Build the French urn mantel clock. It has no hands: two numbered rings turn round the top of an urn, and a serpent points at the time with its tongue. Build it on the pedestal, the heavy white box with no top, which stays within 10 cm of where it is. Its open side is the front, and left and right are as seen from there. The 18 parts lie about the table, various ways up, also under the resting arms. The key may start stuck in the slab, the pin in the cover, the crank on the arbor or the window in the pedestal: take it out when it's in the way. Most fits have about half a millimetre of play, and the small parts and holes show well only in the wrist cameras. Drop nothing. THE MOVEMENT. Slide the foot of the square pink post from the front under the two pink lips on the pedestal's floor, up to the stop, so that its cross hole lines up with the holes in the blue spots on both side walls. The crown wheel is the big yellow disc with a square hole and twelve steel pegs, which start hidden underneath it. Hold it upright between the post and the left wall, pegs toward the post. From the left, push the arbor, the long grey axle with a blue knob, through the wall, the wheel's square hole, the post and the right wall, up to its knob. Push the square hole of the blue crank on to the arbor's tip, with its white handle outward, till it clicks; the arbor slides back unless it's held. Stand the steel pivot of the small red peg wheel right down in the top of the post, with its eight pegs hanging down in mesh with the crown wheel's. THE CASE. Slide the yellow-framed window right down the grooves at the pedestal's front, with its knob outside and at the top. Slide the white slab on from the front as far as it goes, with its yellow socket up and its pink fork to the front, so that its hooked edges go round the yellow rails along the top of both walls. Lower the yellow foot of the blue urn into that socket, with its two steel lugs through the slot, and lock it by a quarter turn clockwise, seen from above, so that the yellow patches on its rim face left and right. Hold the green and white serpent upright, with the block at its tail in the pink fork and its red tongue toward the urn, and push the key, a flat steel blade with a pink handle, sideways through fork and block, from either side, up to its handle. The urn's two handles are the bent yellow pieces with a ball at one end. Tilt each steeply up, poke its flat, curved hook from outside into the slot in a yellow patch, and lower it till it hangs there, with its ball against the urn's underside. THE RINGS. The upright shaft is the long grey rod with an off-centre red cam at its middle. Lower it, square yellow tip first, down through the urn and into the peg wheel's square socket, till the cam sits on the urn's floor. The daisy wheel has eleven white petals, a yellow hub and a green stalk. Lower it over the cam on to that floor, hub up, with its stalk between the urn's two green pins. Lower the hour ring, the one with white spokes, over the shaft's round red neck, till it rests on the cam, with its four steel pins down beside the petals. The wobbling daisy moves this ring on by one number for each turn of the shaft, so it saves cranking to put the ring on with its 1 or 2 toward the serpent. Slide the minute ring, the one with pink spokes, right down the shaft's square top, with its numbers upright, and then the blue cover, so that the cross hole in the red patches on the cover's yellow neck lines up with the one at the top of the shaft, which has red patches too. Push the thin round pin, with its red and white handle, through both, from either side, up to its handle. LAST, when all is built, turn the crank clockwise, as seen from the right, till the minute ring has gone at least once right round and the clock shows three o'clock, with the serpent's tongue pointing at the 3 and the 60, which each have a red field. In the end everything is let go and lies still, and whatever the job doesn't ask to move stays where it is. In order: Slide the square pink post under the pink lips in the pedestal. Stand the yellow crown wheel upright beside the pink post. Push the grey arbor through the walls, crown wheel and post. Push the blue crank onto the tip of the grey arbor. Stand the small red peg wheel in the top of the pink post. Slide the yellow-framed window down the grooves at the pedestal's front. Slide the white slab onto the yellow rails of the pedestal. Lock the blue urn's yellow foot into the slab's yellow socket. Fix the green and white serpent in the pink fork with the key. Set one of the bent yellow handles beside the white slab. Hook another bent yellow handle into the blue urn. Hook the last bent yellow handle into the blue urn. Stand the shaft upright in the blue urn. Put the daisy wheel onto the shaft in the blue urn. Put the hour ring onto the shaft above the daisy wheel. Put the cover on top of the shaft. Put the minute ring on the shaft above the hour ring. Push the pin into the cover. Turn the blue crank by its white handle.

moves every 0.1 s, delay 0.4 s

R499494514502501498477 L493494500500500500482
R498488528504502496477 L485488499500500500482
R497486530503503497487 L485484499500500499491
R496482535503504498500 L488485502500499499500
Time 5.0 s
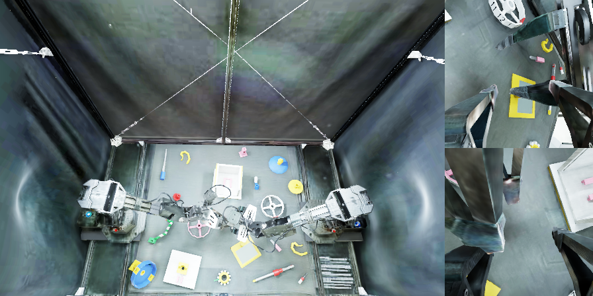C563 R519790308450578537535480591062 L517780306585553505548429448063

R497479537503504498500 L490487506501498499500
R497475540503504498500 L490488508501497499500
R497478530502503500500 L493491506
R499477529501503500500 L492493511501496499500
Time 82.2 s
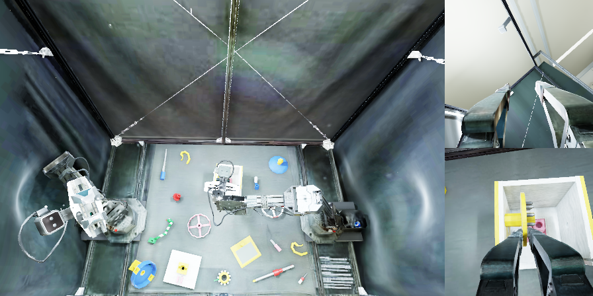C563 R508781354508570571599500489005 L433639281546417469536549421030

R501508498
R501504498
R501502500
hold
hold
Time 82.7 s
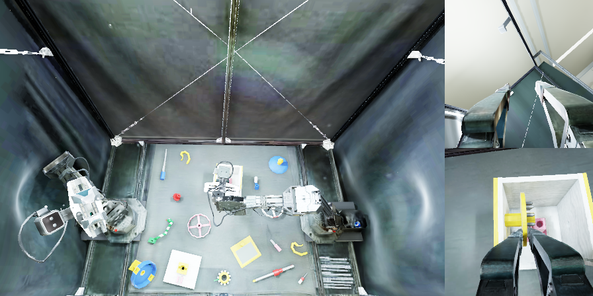C563 R508783354508569571599499490005 L433639281546417469536550421030

hold
hold
hold
R500500500
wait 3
R500502500
R500503500
R500503500
R500503500
R500503500
R499504499
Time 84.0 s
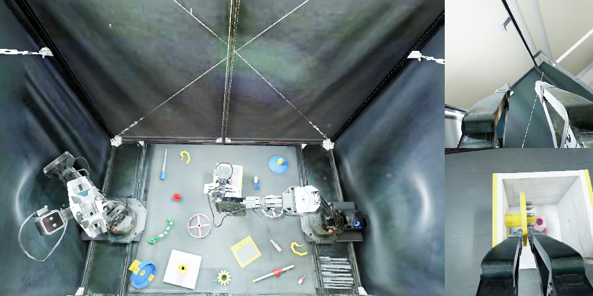C563 R508784353509569572599498490005 L433639281546417469536550421030

R500504499
R499503500
R500504499
R500504499
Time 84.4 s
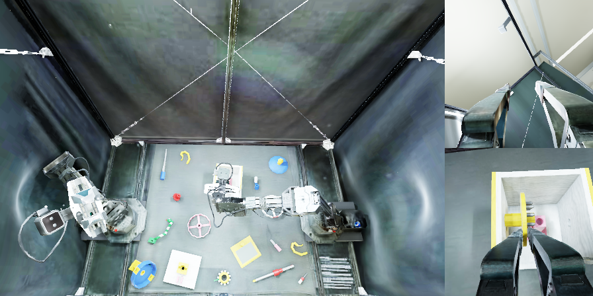C563 R508785353509569572599498490005 L433639281546417469536550421030

R500507500
R500508500
R500510499
R500509499
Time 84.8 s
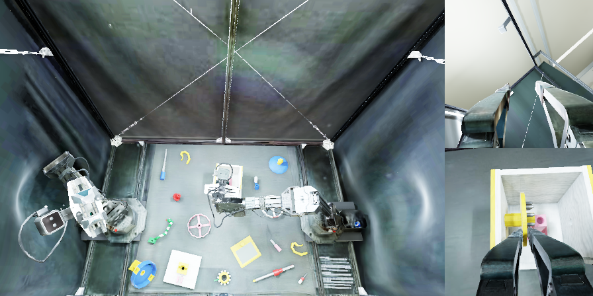C563 R508786353509569572599498490005 L433639281546417469536550421030

R500508500
R500507500
R499508500
R499507499
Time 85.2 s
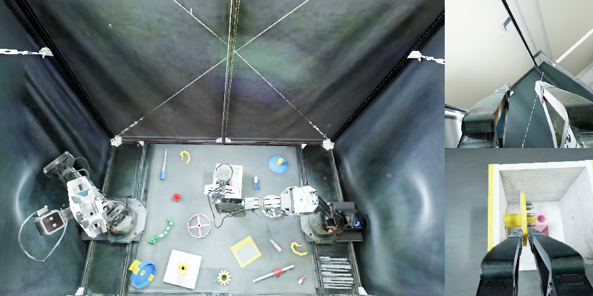C563 R508789353509569572599498490005 L433639281546417469536550421030

R500504500
hold
hold
hold
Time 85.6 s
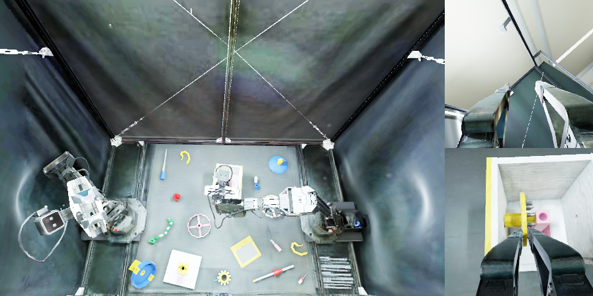C563 R508792354509569572599498490005 L433639281546417469536550421030

L513508502498500504512
L526516503496500509512
L528518502497500509507
L529521503495500510500
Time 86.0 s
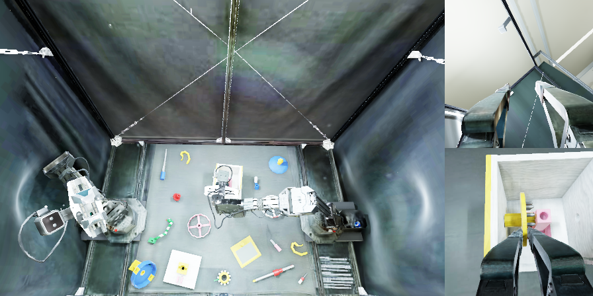C563 R508792354509569572599498490005 L433639281546417469536550421030

L532525505495499511500
L535528506494499512500
L526521504496498509500
L524521506495498509500
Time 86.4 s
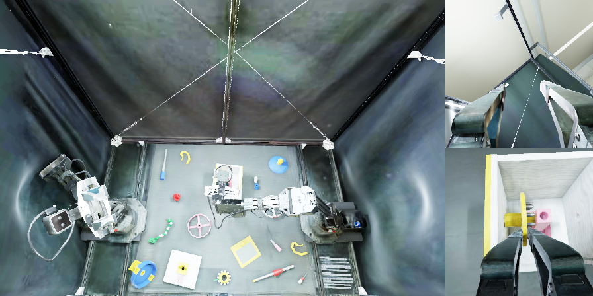C563 R508792353509569572599498490005 L440643283552419472532548418041

L526525508494498510500
L531529511493498511500
L522522509495498508500
L521522510495497508500
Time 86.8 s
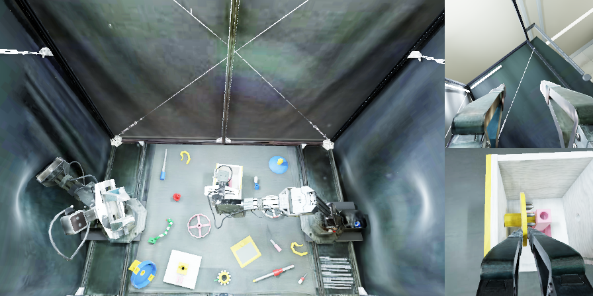C563 R508792353509569572599498490005 L450650285562424479527546415042

L522526512493497509500
L526531515492497511500
L519523512495497508500
L517523513495497508500
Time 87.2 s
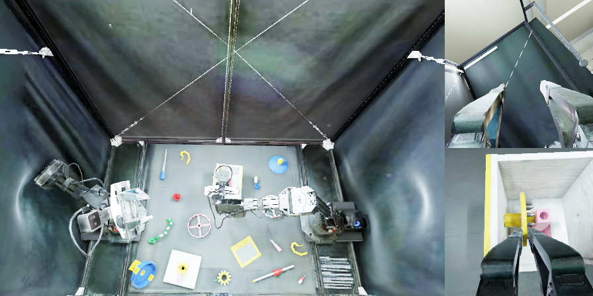C563 R508792353509569572599498490005 L459656287570430485524543413042

L519528515493497509500
L522532519492496510500
L515523514494496507500
L513524515494496507500
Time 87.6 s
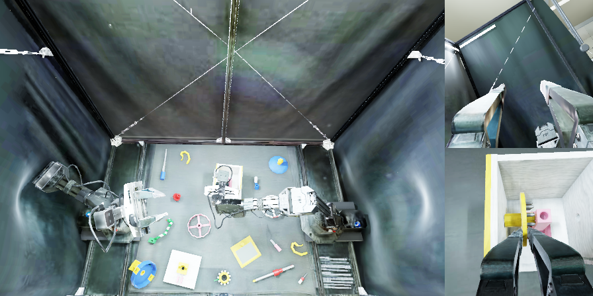C563 R508792353509569572599498490005 L467665292578437493522538410042

L513528517493496507500
L516533521492494509500
L511523516495496507500
L509523516494496506500
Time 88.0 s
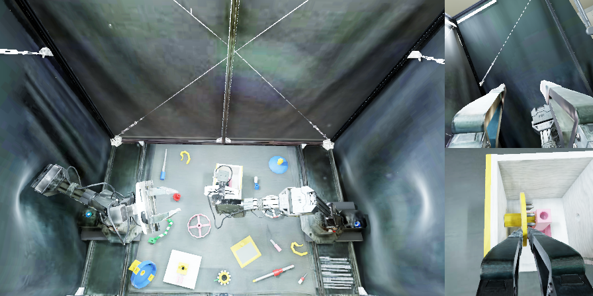C563 R508792353509569572599498490005 L474673297583445501522532408042

L510528520493495507500
L512533523492494508500
L507524517494495506500
L505524517494495506500
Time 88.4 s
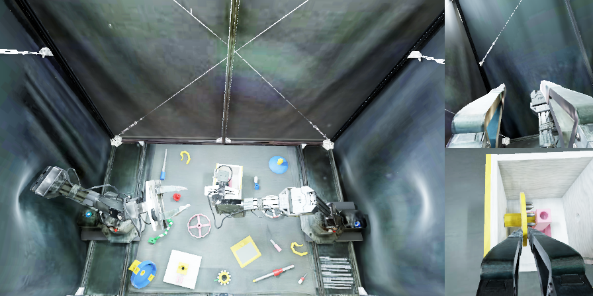C563 R508792353509569572599498490005 L479682302588453509524526406042

L505528520493494507500
L506533524492492508500
L503524518495494505500
L501524517495495505500
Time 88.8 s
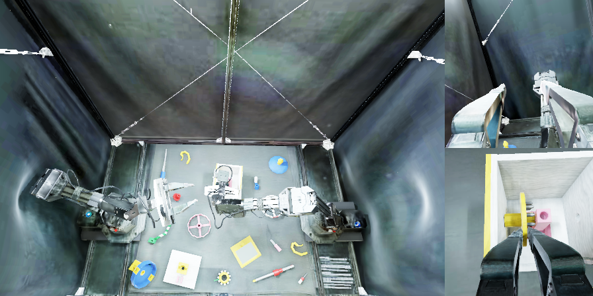C563 R508792353509569572599498490005 L484692309591464519527519406042

L501528521493494506500
L501533525492492507500
L500523517495494505500
L498523517494494505500
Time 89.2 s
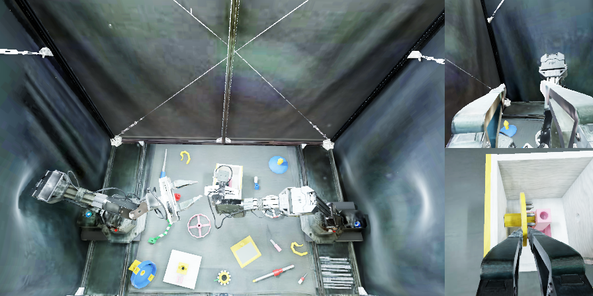C563 R508792353509569572599498490005 L487702316592474528533513406042

L497527520493493506500
L496533525492492507500
L496523518495494504500
L494523516495494504500
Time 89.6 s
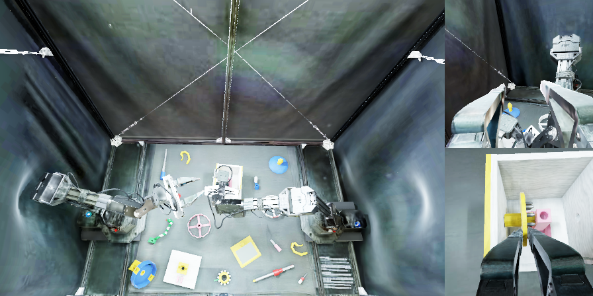C563 R508792353509569572599498490005 L489711322591483537538508408042

L493528518494493506500
L491533523492491507500
L489534524491490507500
L487535523491490506500
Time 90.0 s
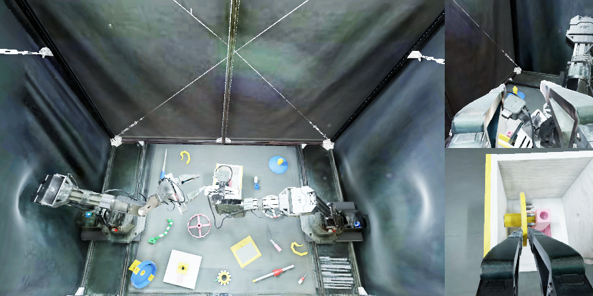C563 R508792353509569572599498490005 L489722329589494546546502411042

L487534522492490506500
L485533522492490506500
L483533521492489506500
L482533520492489506500
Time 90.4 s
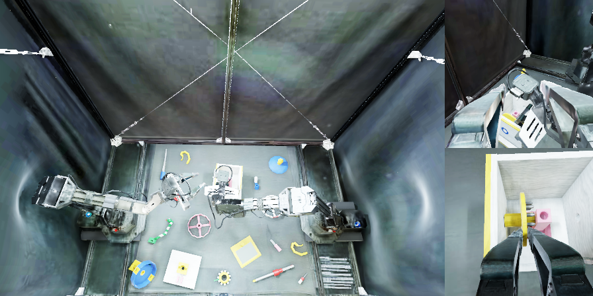C563 R508792353509569572599498490005 L487734337583507555555496417042

L481532519492489506500
L479533519492489506500
L479531517493490506500
L477531516492489506500
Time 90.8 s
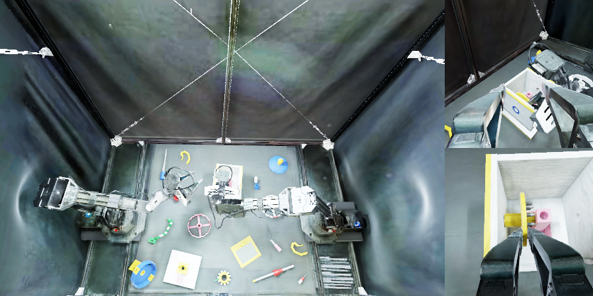C563 R508792353509569572599498490005 L483744343576518562564492424042

L475532515492489506500
L475529514493489505500
L473529514493489505500
L471529513493488506500
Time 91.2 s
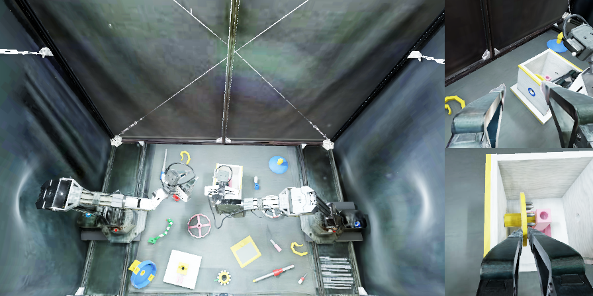C563 R508792353509569572599498490005 L476758350564532570576489436042

L472527511493489506500
L471527509493489505500
L469528508493488506500
L471525508493489505500
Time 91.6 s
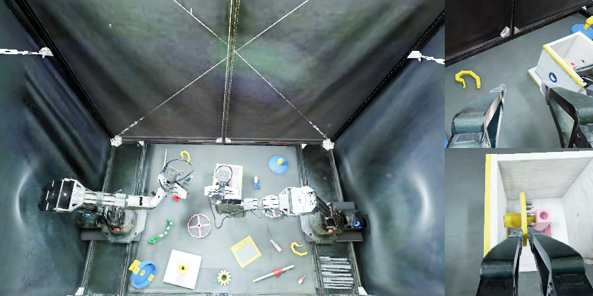C563 R508792353509569572599498490005 L469769355551544574585488448042

L469525506493488505500
L466526505493487506500
L469523503494489505500
L467523502493488505500
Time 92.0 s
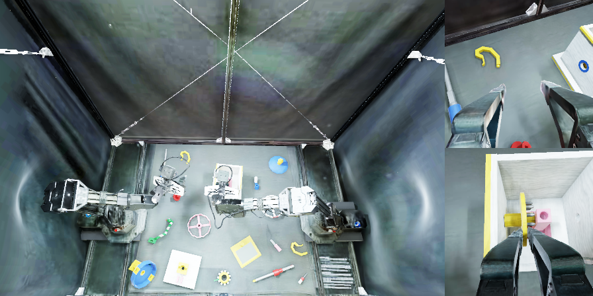C563 R508792353509569572599498490005 L460778358539553575591489461042

L467522501493488505500
L468520500494489505500
L478513500497493504500
L482510499498495503500
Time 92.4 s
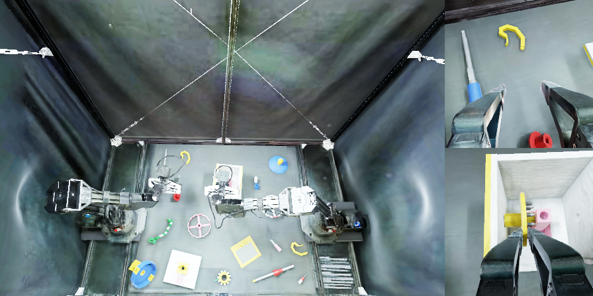C563 R508792353509569572599498490005 L449789360522563574597492477042

L482509498497494503500
L481509498497494503500
L483507499498495502500
L485506499499497502500
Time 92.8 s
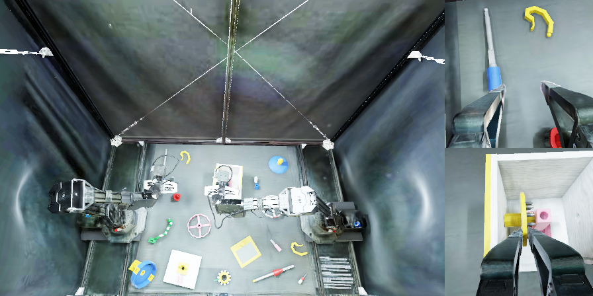C563 R508792353509569572599498490005 L441795360510569571599496490042

L487505499499498502500
L488505499499498502500
L488505499499497502500
L488505499499497502500
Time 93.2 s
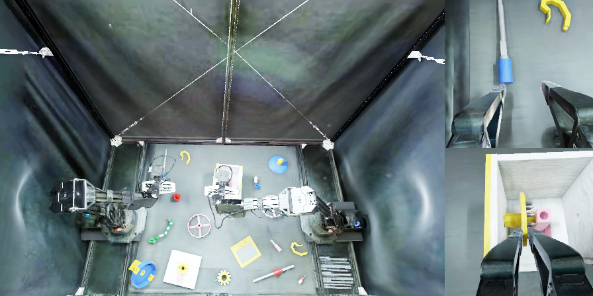C563 R508792353509569572599498490005 L437798360504572569600498497042

L490503500
L493501500
L494500500
L494500500
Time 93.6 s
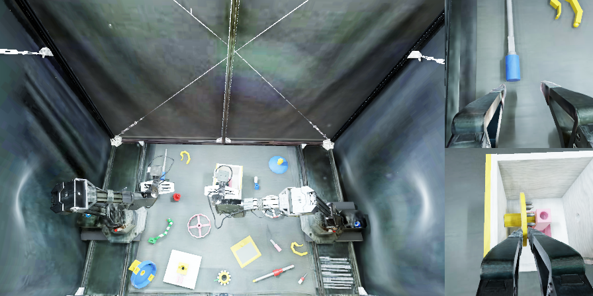C563 R508792353509569572599498490005 L434800359500574568600499500042

L495499500
L495499500
L497499501
L498499501
hold
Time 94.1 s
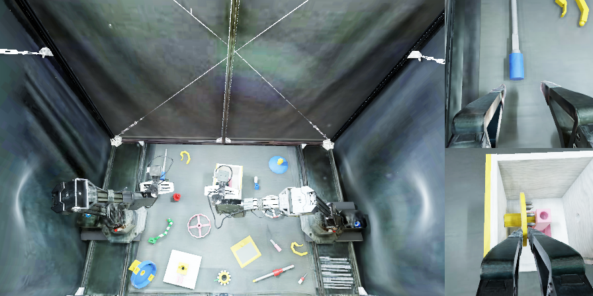C563 R508792353509569572599498490005 L433801359499574567600500502042

hold
hold
hold
L500507506
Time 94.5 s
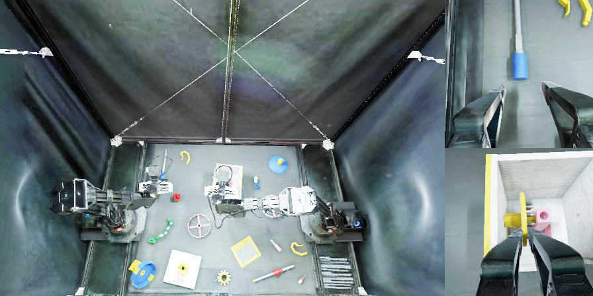C563 R508792353509569572599498490005 L432801359498574567600500502042

L498514513
L498517517
L498516515500501501500
L500511510
L500509507
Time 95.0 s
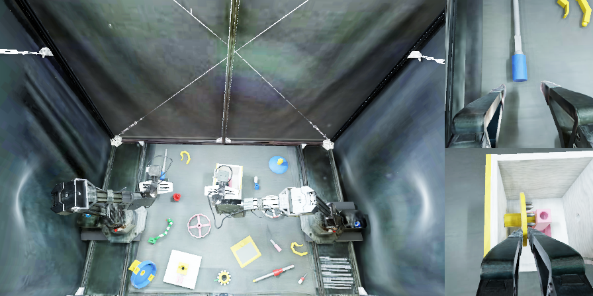C563 R508792353509569572599498490005 L432802361499574568600500501042

L500509506
L499509506
L499506504
L499505504
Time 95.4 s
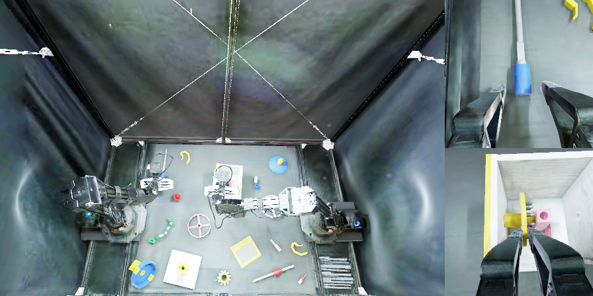C563 R508792353509569572599498490005 L431806365499573568600501501042

L499506504
L500505504
L500505504
L500505504
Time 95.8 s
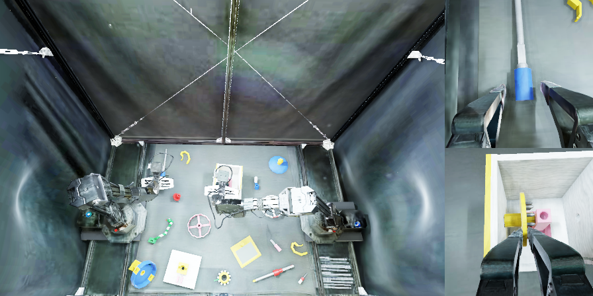C563 R508792353509569572599498490005 L431808367499573568600501500042

L501503503
L501501502
L502500501499500499488
L502500501499500499488
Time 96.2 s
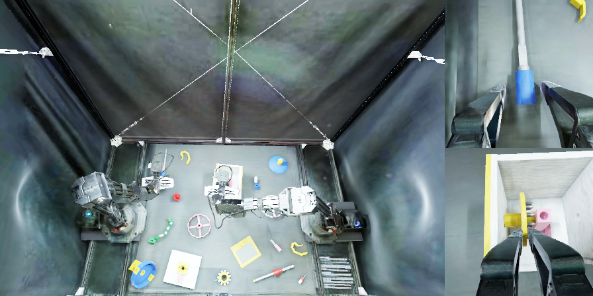C563 R508792353509569572599498490005 L431810368499573568600501500042

L502499501500499499493
L502499501
L503499501
L502499501
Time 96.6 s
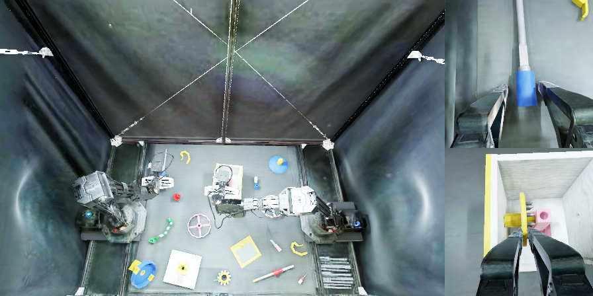C563 R508792353509569572599498490005 L431811369499574567600501500034

L502499500500500500479
L501500500500500500479
L500500500500501500489
L501500500500501500489
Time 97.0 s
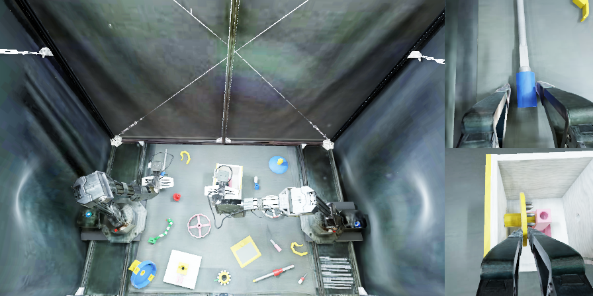C563 R508792353509569572599498490005 L431811369499574567600501501030

L500500500500500500489
hold
hold
hold
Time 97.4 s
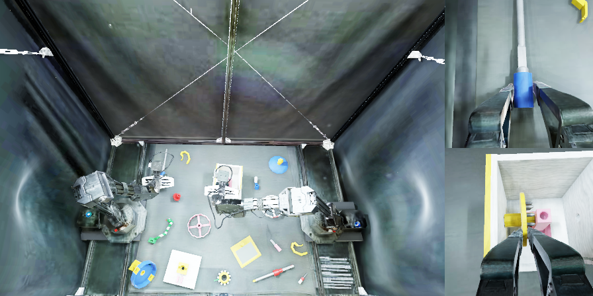C563 R508792353509569572599498490005 L431811369499574567600501501022

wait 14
L500492500
L500484500
L503476502500501499490
L504473504500502499490
L510475511500508498490
L515479518499514496490
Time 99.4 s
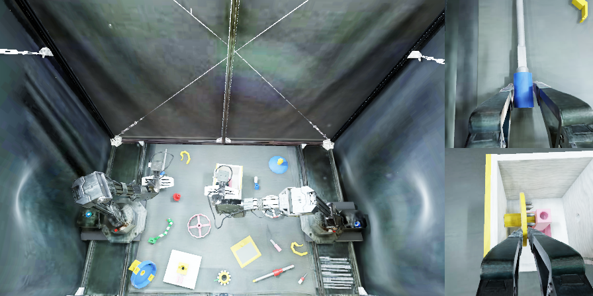C563 R508792353509569572599498490005 L431810369499574567600501501021

L518484523500518496490
L518486524501520496490
L515487522502522497490
L513486521503522497490
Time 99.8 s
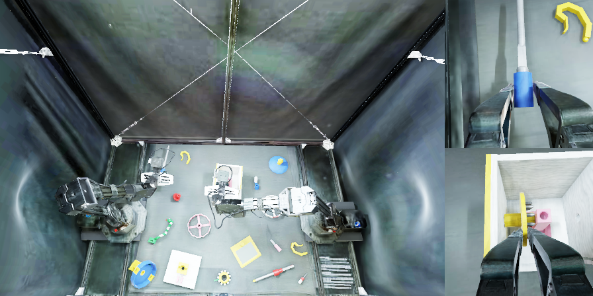C563 R508792353509569572599498490005 L433802370503574567600501494021

L510485520504521498490
L508485518505522499490
L506486514505522500490
L504487512505522500490
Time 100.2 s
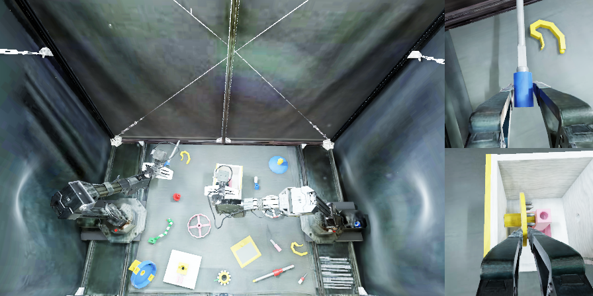C563 R508792353509569572599498490005 L439797378524573564595498468021

L506488508505522500490
L507489505504521499490
L509493500503521500490
L511495497503522500490
